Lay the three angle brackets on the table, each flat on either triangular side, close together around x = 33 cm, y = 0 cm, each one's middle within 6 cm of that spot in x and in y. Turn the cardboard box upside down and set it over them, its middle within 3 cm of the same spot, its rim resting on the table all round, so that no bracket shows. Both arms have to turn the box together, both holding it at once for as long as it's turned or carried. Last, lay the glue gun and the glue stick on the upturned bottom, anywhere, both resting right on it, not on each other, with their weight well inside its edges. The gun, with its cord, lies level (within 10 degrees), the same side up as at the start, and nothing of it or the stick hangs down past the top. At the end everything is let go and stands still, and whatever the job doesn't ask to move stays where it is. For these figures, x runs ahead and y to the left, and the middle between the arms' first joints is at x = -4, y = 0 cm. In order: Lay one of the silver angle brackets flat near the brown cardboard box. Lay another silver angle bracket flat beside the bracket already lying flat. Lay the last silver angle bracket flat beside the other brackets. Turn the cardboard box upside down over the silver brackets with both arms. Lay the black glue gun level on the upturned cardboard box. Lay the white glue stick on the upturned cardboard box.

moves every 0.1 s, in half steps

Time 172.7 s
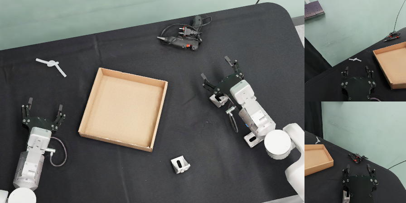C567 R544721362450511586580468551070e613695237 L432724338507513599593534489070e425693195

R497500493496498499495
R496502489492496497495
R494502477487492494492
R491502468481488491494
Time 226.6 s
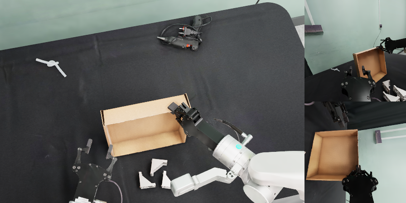C567 R511694324428514568497402517001e627645269 L472704304527492596596514474042e412680180

L485476495486532510505
L488476500486532512507
L487476506486530512505
L492474511486530510507
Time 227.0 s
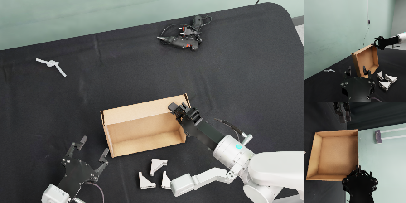C567 R511694323428514568497402517001e627645269 L470703304548507587586514451050e402667182

L494478513486530510505
L493478517488530510508
L493478519488530512506
L491478519488528512507
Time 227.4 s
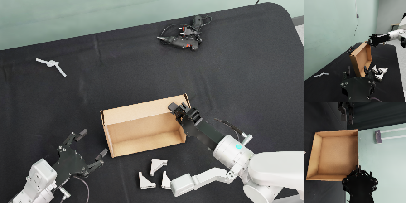C567 R511694323428514568497402517001e627645269 L470701305566522572572511431058e399662187

L490476521486528510505
L492478521487530508507
L494476523488530508505
L494480521486528510505
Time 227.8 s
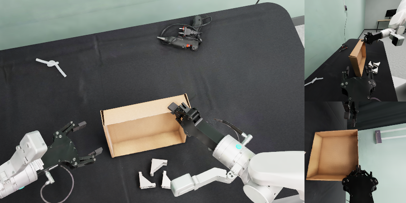C567 R511694323428514568497402517001e627645269 L468700307578535552554505416065e400664196

L498480522486530510500
L502482523487530508500
L506486525488526508500
L507488519495516505500
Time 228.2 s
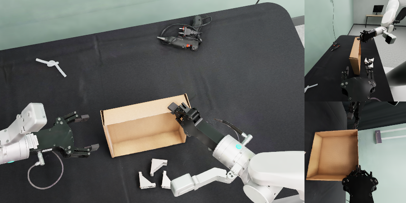C567 R511694323428514568497402517001e627645269 L468698310584544532537497407067e403666210

L507490517495514505500
L508498513491518507500
L512494516493518505500
L510494514495514505500
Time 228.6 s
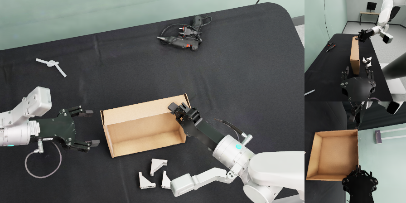C567 R511694323428514568497402517001e627645269 L470698312586548519526492404067e405665219

L506496511495512505500e503472541
L505496509498508502500e498474526
L501496504
hold
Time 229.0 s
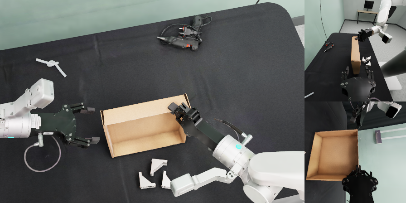C567 R511694323428514568497402517001e627645269 L470698313586549515523490403067e406662224

L504498501
L504498501
L504498501
L502496500
L502496500
L502498500
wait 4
L508498501
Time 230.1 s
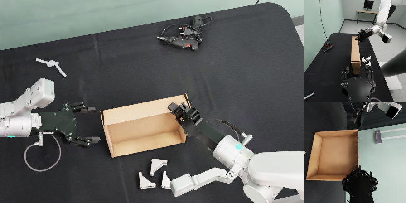C567 R511694323428514568497402517001e627645269 L470697314586549515522491403067e406662224

L515496505
L521500508498500500495
L521506506498500500495e500486512
L517508505e498482510
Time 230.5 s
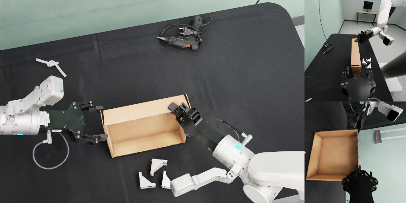C567 R511694323428514568497402517001e627645269 L475698315586549514522490403063e407661226

L510506504
L510502504
L512504504
L514506502
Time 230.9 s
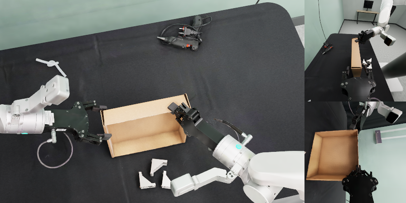C567 R511694323428514568497402517001e627645269 L477698315586549514522490403063e407660227

L512508502e499488506
L506506499498500500460e497486504
L498502500500500502460
L496500501500498500460
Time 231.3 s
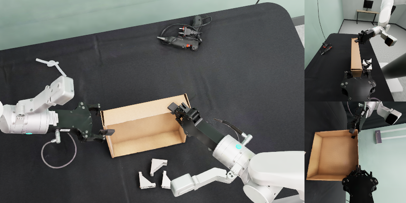C567 R511694323428514568497402517001e627645269 L478699315586549514521490403039e407659228

L498500502500498500462
L498500502500498500462
L498500502500500500462
hold
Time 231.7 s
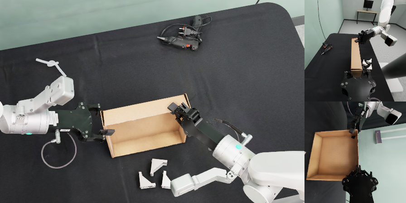C567 R511694323428514568497402517001e627645269 L478699315586549514521490403039e407659228

hold
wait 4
L500500500
R500500500500500500523
R500500500500500500523
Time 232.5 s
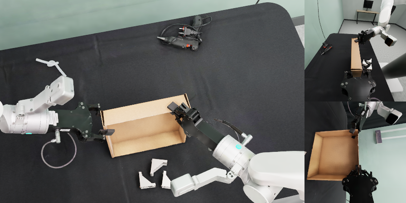C567 R511694323428515568497402518013e627645269 L478699315586549514521490403039e407659228

R500498500500500500518
R498496500
R498494500
R498494500
R498494500
R506492491498498502500
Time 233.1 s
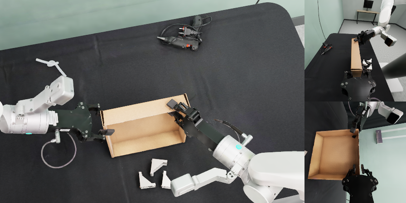C567 R512695323428515568496402518024e627645269 L478699315586550514521490403039e407659228

R511492482496498501500
R525488472488496502508
R532486465479494503508 Le495484503
R538486480473496504510 Le495480505
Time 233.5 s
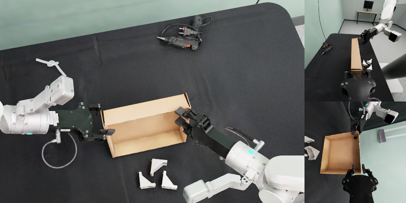C567 R517695317426524563496405531032e634642261 L478700316586549514522490403039e406658228

R534488489469494503506
R532486501469494503508
R531482509469494503505
R530484513469494503508
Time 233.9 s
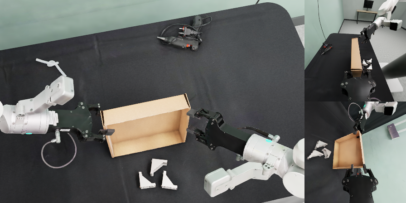C567 R524696315423539550494417556041e640638253 L478699316586550514522490403039e406656228

R530484513469494503506
R526486514469494503508
R521486518469494503505 Le497484504
R512490522467494503508 Le495482503
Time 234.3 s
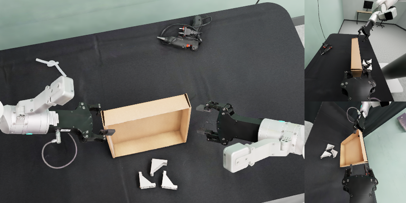C567 R529696316420549534492435576050e642636250 L478699315586549514521490403039e405655229

R506492523467494503506
R502492523469492503508
R502494523469492503506
R502494525467492503508
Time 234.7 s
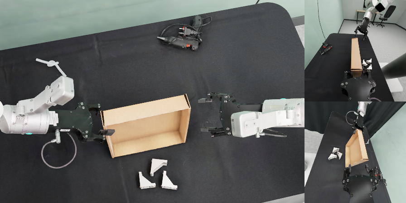C567 R530697319418555515489458590059e638635256 L478699315586550514521490403039e405654229

R500496524467492503506
R500496524467494503507e471510540
R500498522467494503505e469514541 Le497486504
R496500522465494502500 Le497484504
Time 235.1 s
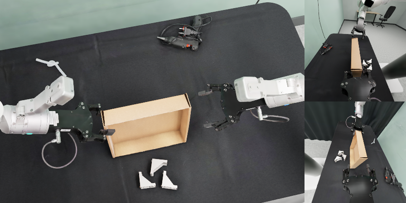C567 R531697322417555496484483597067e632636264 L478699315586549514521490403039e405653229

R490502521467492501500
R489500514482496501500
R490498512488498502500
R488496508484496501500
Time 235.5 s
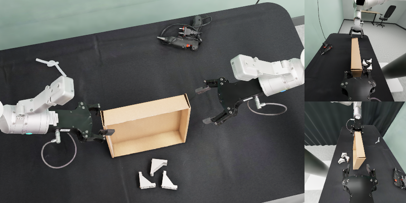C567 R530697324417553484481499598068e626637271 L478699315586550514521490403039e405652229

R484498512482496501500
R486498510488496500500
R488498508492498501500
R489496506489498502500 Le499488504
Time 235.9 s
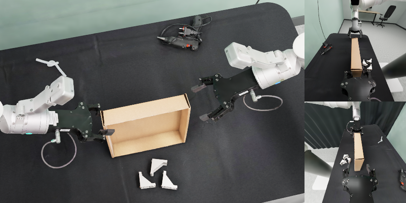C567 R528697326417550477479509597068e620638275 L478699315586549514521490403039e405652229

R493498505494498501500 Le499488504
R495498505
R496496501
R496496501
R496494501
R496494501
R496496501
R496496501
R498494502
R498494502
R498496502
R498496502
R498496502
R488498500
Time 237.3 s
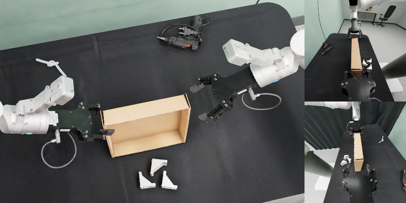C567 R527698326417550476479511597068e619639277 L478699315586550514521490403039e405651230

R480500501
R472504495500500500494
R475506494500502500494
R477506492
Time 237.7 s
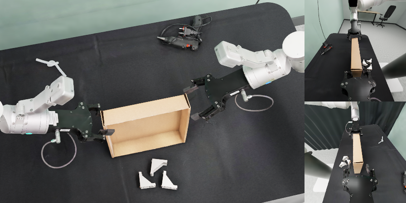C567 R523699326417550477480511597063e618639277 L478699315586550514521490403039e405651230

R481504495
R483504495
R485504495
R485506495
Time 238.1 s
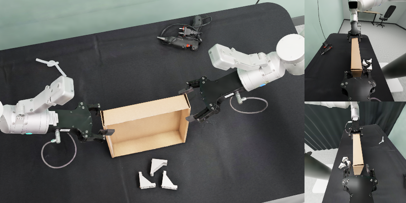C567 R520700325417550477480511597062e617640278 L478699315586550514521490403039e405651230

R485504495
R490502496500498500460
R494498497500498500460
R498498500502500502460
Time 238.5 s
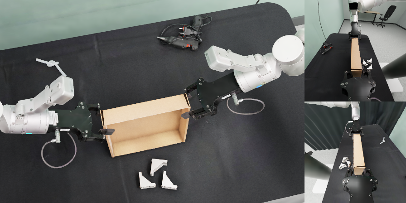C567 R519701325417550476479511597037e616640279 L478699316586550514522490403038e405651230

R498498502502500500464
R498498502502500500464
R498498502500500500464
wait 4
R501496492508498501506 L504498490506500501504
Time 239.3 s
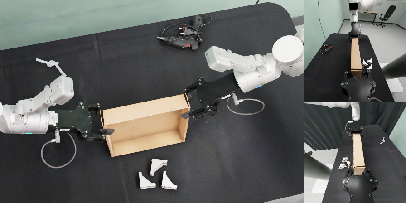C567 R519701325417550476479511597037e616640279 L478699316586549514522490403038e405651230

R503492480515496505500 L505494481513498504500
R508484467523496506500 L510486465523498506500
R509476457529498507500 L509480457530500505500
R511482449533500510500 L510488453534500506500
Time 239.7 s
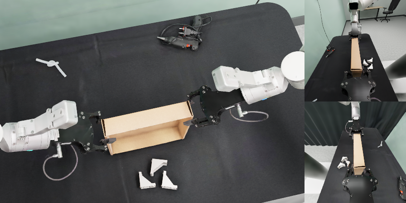C567 R520699320415551484478495597037e624638273 L479697310584550523523506403038e400649220

R511494447535500510500 L510496453535500508500
R509504449535500510500 L510506453533502508500
R508508451533500508500 L507512457533502508500
R509516449533500508500 L507518457533502508500
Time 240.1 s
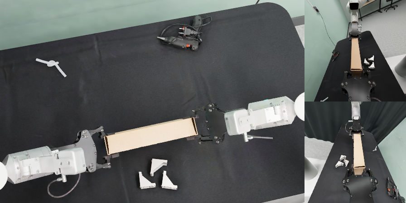C567 R522699311412548498480467592037e634638262 L481697302581547535521533408038e396647208

R506518450533498510500 L507522457533502508500
R506522450531498509500 L505526458534500506500
R506524452531500507500 L505528458534500506500
R506530452531500507500 L505532460531500507500
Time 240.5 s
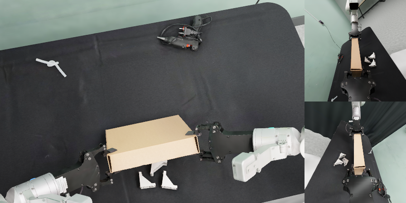C567 R523703303409541512483440578037e639640254 L482702294578540547517560422038e394646198

R506534454531500509500 L504534462531500507500
R506540452531500507500 L504540462532500505500
R506544452531500507500 L505546460532500505500
R506548454530494501500 L504550462529504511506
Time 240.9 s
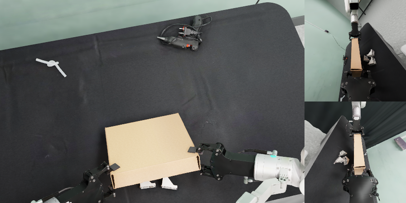C567 R524710296408532521487421560037e641642251 L483709287577531556511579440038e394647194

R504552454529490495500 L506552463525508518500
R502548462531486487509 L507550469522512524508
R502546466528486480500 L511546471518514527500
R498538473528486478514 L510540477517514529514
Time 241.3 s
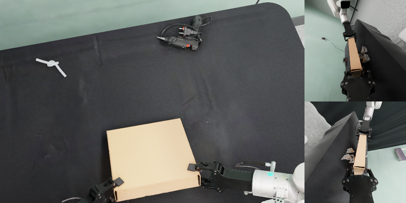C567 R525720289410537521473412538041e640644251 L484719281575537555490588454042e394649193

R496536473528486478500e500512498 L512538476517514531500
R496532475526488480496e500512498 L512534480517512529496
R497530479523490482492 L513532484516510527492
R495528481523492484500 L512530486514508525500
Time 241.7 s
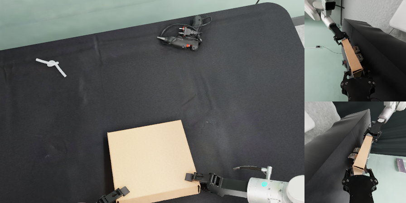C567 R525726287414546522458411520044e640646252 L485726278571545554470589465046e395649194

R493528479523492486500 L513528484514506523500
R492524476518494489500 L513526484513504516500
R492522476515494492500 L515524484512504512500
R491518478512494498514 L517520485511504508514
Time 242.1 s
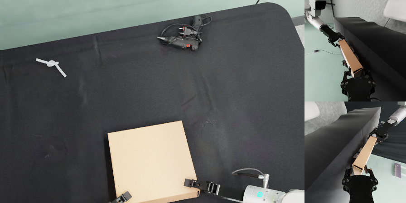C567 R525733285418550528449414504048e639648253 L486732276564550558455586476049e395651195

R489514478510496500500 L516518487509504506500
R496514485506498499496 L510514491506502501496
R500514488504498501489 L503510494506500501489
R503506494 L499506496e502508490
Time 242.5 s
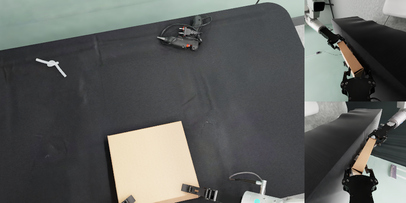C567 R524734283417548530450414498051e638650254 L487734275564548560453586481050e396653195

R507504495 L499502496500502498504
R512500500498500500504 L492498497500502498505
R516498501 L484496499
R516498503 L482496499
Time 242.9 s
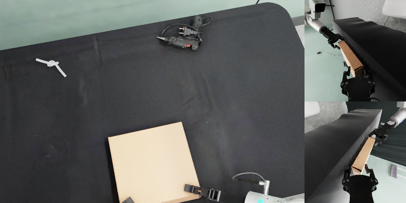C567 R527734283417548530450414499054e639649253 L485734274565548559453586481054e395653193

R514498502 L484496499
R516498501 L484496499
R516498503 L484496499
R512498502 L486496502
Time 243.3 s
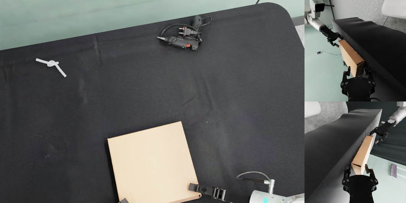C567 R529734284417548530450414499054e640648251 L483734273565548559453586481054e395651192

R506498501 L491496503
L497498504
hold
hold
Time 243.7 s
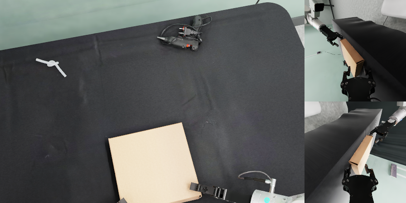C567 R530734284417548530450414499054e640647251 L482734273565548559453586481054e395650191

hold
hold
R506494501 L490490500
R514488502 L482484499500498500500
R518484513500504498500 L469480505495492503500
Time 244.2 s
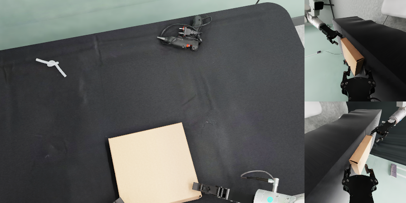C567 R531733284417548529449414499054e641646249 L480732273564548560453586481054e395649190

R519482521498506498500 L463478512493490503500
R517480531494510497500 L461478526491484505500
R515480541495514495500 L461484538489476506500
R510480550493518495500 L469486550485472506500
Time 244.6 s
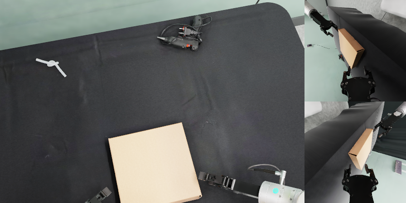C567 R535730290422553534446416508054e643643247 L471730279552557564454582465054e394646188

R505482556491520494500 L475494553483470505500
R498486562489522494500 L481492556483470503500
R491490563489524494500 L483494554482470501500
R489490565488524496500 L482494558482470499500
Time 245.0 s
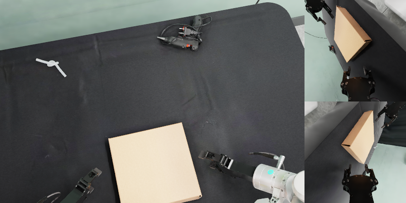C567 R536729302431560541445420525054e641644250 L466730290536567565463574444054e395649194

R489492563486524498500 L483496556482470497500
R489492565486524500500 L479496555485470495505
R489492563486522500500 L479496555485470493505
R491492563486524500500 L479496555483470491500
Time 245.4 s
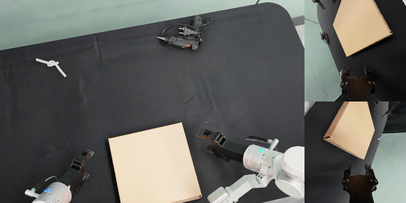C567 R535728314440566545451425544054e637645256 L461730300524575561480566427058e396653202

R491490563486524502500 L479496555484468489500
R490492561487524504500 L479496555486468489500
R492492561487524504500e478518525 L479498553486468488500
R490494557485524506500e478520523 L479498551488470486500
